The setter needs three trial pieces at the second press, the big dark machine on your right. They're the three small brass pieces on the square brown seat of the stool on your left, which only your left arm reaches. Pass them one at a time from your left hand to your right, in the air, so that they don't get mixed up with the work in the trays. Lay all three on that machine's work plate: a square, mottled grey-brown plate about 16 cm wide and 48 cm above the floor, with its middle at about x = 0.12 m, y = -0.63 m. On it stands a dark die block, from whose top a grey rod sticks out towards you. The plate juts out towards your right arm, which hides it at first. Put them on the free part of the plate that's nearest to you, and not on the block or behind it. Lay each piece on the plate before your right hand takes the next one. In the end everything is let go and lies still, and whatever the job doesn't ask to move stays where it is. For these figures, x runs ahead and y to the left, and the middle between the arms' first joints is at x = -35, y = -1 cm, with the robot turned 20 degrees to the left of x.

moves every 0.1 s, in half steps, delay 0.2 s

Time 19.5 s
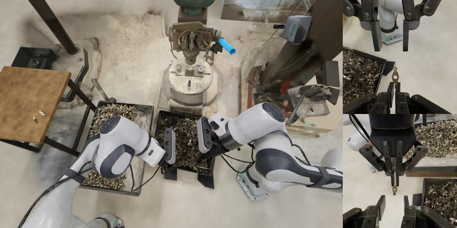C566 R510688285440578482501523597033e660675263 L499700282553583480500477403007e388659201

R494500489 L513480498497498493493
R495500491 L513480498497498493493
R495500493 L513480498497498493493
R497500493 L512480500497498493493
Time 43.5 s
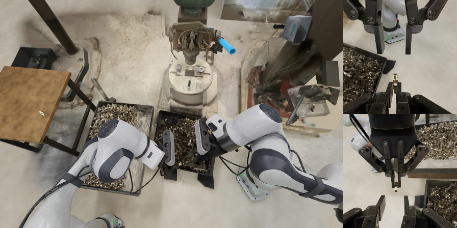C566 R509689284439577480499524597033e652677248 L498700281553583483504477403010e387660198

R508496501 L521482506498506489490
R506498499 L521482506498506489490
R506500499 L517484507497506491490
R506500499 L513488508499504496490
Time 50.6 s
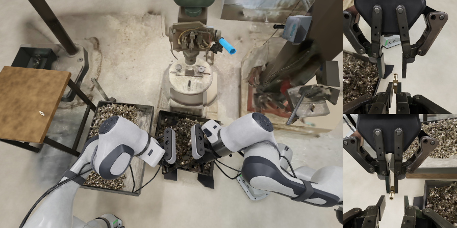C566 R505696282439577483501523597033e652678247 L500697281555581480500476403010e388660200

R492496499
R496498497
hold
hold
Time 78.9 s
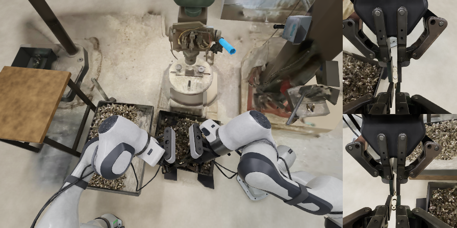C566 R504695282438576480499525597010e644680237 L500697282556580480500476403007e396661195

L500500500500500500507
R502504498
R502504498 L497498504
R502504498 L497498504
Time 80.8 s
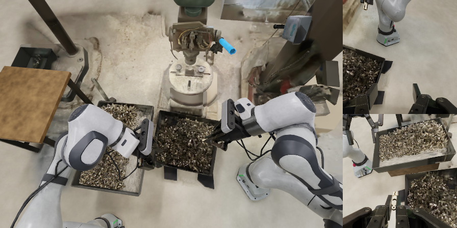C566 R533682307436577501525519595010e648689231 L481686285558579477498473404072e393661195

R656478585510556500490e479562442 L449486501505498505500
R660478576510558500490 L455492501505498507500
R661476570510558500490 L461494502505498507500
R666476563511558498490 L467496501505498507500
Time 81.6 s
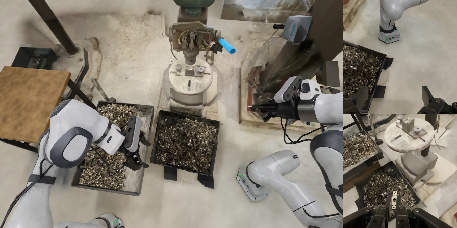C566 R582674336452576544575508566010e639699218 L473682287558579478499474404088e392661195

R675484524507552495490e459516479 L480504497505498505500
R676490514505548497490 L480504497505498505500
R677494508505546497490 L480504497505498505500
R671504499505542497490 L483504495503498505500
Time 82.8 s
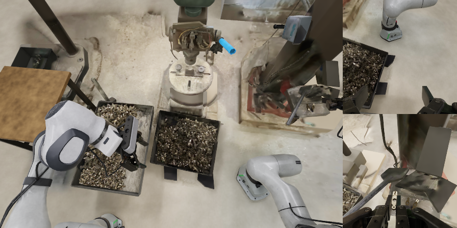C566 R655680342486576564598502519010e629704213 L471681286556580480500476403088e392661193

R479584507507496495490 L500508500
R475570506507496495490 L500508500
R474560508507496497490 L500508500
R477548506507496497490e467536482 L500506500
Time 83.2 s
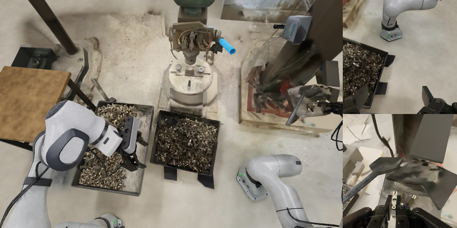C566 R656691344486576563598502519010e628709211 L470682286556580480500476403088e392661193

R479540505509496497490e464530484 L500506500
R481530503509496497490
R478524500508494499490
R474516500508494501490
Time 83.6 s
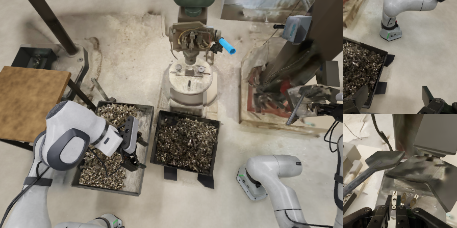C566 R655697345488576564598500518010e626711210 L470682286556580479500475403088e392661193

R472510499508492501490e482522489
R472506499508492503490e484522489
R472506497508492503490
R474506498508494503490
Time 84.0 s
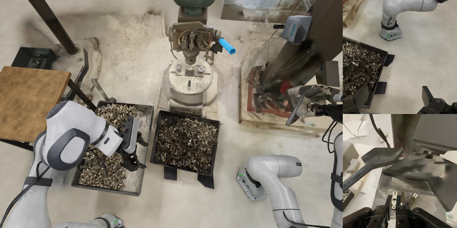C566 R656698345489576563598500518010e624711209 L470683286556580479500475403088e392661193

R474506500508494503490
R474506500508494503490
R472506499508494503490
R472504499508492503490
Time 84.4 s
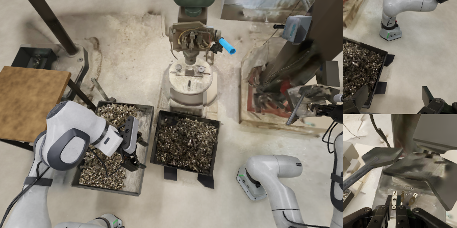C566 R656698345489576564598500518010e623711209 L470683286556580480500475403088e392661193

R472504499508492503490
R472504499508492503490
R472504499508494503490
R474504500508494503490
R478506498506494501490
R480504499506496501490
R480504499506496501490
R480502499506496501490
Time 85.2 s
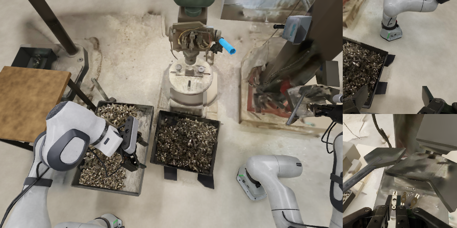C566 R655698345488576564598500519010e623711209 L470683286556580480500475403088e392661193

R480502499506496501490
R482502499506496501490
R482502499506496501490
R480502499506496501490
R480502497506496501490
R480502497506496501490
R480502497504496501490
R482504499504496501490
R482504499504496501490
R479510503504496501490
R479514507504496501490
R478524512504496501490
R479530517506496501490
R482526513506496503490e472508495
R482526509e468508495
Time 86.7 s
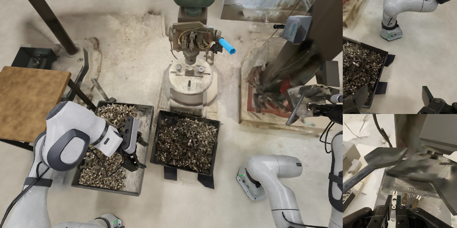C566 R654700347487576564598500520010e622711209 L470683286556580480500475403088e392661193

R485524508
R486524508
R486520508
R484518509
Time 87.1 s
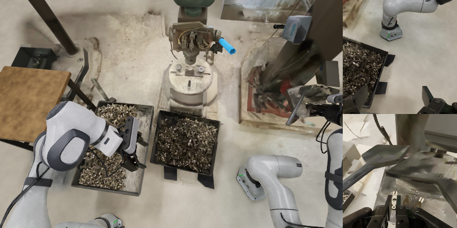C566 R653704348487575565598500520010e620711209 L470683286556581480500475403088e392661193

R484518509e474502498
R485516508e472502499
R487514506
R489514504
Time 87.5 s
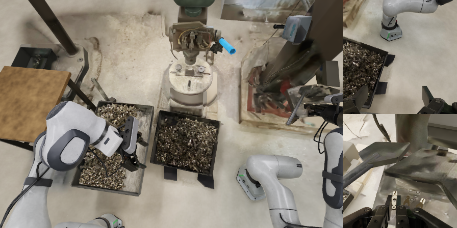C566 R652706349486575565598500520010e618711209 L470683286556581480500475403088e392661193

R489510506
R487506506
R487504506
R487502504
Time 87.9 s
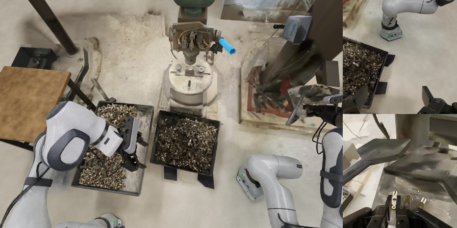C566 R653707349487575565598500520010e617711209 L470683286556581480500475403088e392661193

R487502504
R487502504
R487502504
R487502504
R491504503
R494502501
R496502499
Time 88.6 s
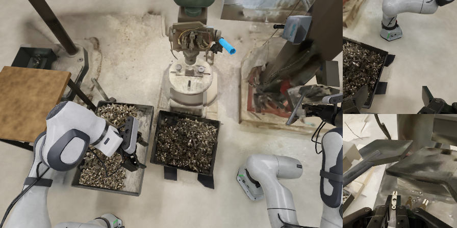C566 R652707350485574565598501521010e616711209 L470683286556581480500475403088e392661193

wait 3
R496498499
hold
hold
R498498500500500498514
R498500500500500498506
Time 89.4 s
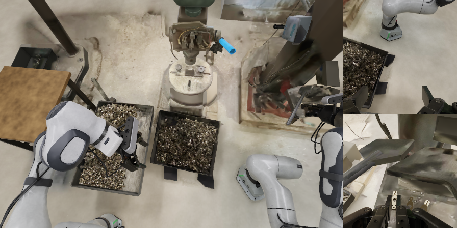C566 R651708350485574566598501521010e616711209 L470683286556581480500475403088e392661193

R498500500500500498506
hold
hold
hold
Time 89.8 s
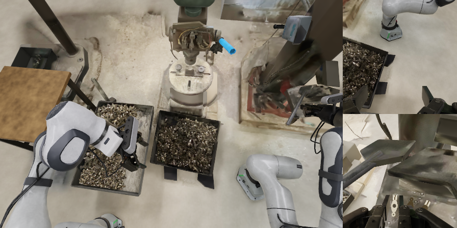C566 R651708350486574566598500521016e615711209 L470683286556581480500475403088e392661193

hold
hold
hold
hold
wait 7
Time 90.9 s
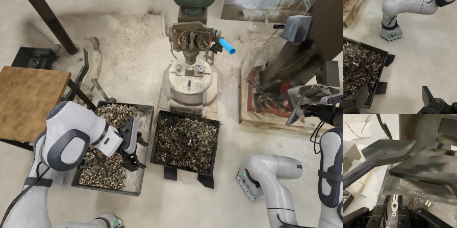C566 R651707350486574566598500521016e615712208 L470683286556581480500475403088e392661193

hold
R503492492
R507484485
R512462467
R515444450
R523420425e485490504
R528404409e485484506
R530402406498500502540
R530406410497500504540
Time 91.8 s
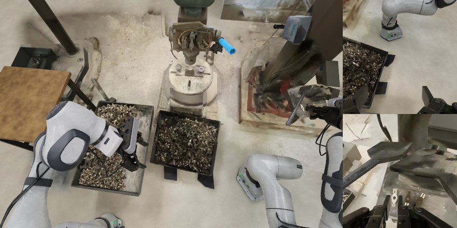C566 R654699342487573567598499520016e614713208 L470683286556581480500475403088e392661193

R526418421495498503540
R522428431495496503540
R522440445495496503540
R522446455495496503533
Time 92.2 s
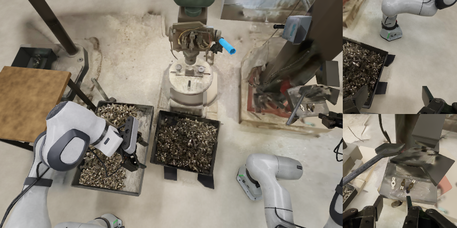C566 R658687328488573568598498519054e612713208 L470683286556581480500475403088e392661193

R520456465493496505520e507456517
R521462473493496505507e509452518
R519470481493496505500
R518474487493496505500
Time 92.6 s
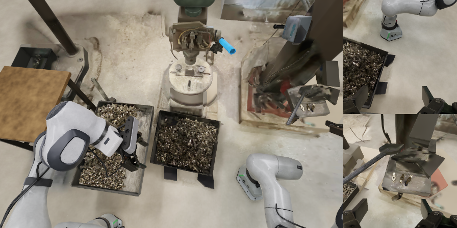C566 R659681321489572568598497519087e612713208 L470683286556581480500475403088e392661193

R515480492491496505500
R513482496491496505500
R512486502493496505500
R509488506493496505500
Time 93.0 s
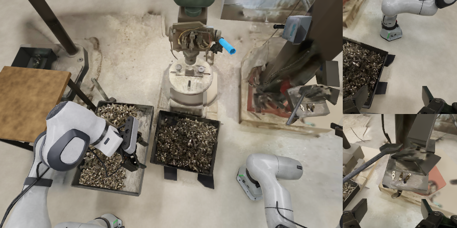C566 R661679318489572568598497519087e612712208 L470683286556581480500475403088e392661193

R509490506493496505500
R507492505493496505500
R507492505493496505500
R507492505493496505500
R507492507493496505500
R507492507493496505500
R509492508493498505500
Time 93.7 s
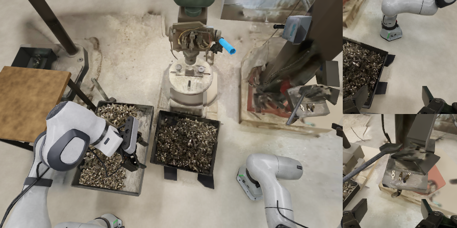C566 R661679318488573568598498520087e612711209 L470683286556581480500475403088e392661193

R507494507495498505500
R505494507495498503500
R505494505
R503494505
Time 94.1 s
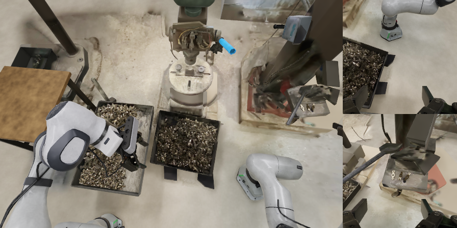C566 R661678318488573567598498520087e612709209 L470683286556581480500475403088e392661193

R503494505
R503496505
R503496505
R503496505
R503496505
R503496505
R503496505
R505496505
R503496505
hold
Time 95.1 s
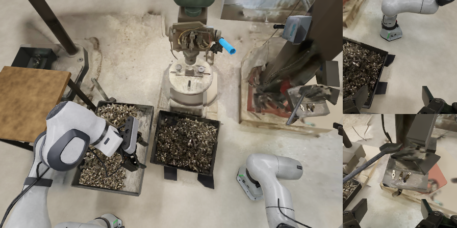C566 R662678318487574566598499520087e612708210 L470683286556581480500475403088e392661193

hold
hold
hold
hold
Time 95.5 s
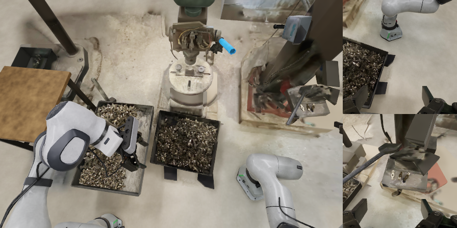C566 R662678319487575565598500520087e613706211 L470683286556581480500475403088e392661193

hold
hold
hold
hold
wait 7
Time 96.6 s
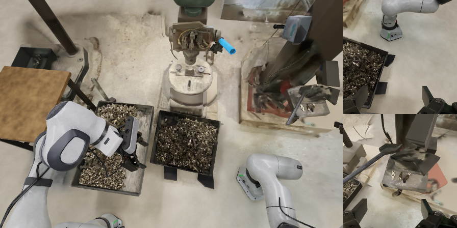C566 R662677319486574566598500521087e613707211 L470683286556581480500475403088e392661193

R500504502
R500504502
R500504502
R500504502
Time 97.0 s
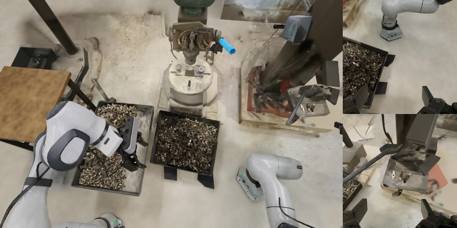C566 R662677319486574566598500521087e613707210 L470683286556581480500475403088e392661193

R500504502
R500504502
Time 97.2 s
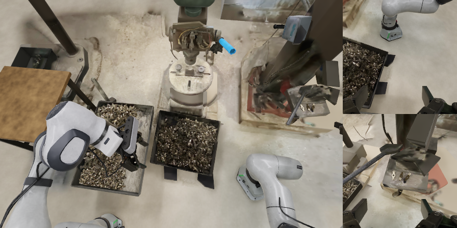C566 R662677319486574566598500521087e613707210 L470683286556581480500475403088e392661193

done
